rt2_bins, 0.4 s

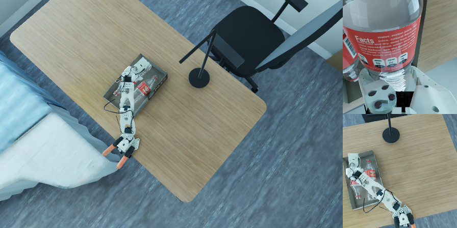R 276 203 101, 51 36 -78, 5 89 45, 61. Camera 40 -228 1191, 16 13 -98, 64 -77 1

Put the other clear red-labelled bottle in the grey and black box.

0 131 143 96 123 126 144 207
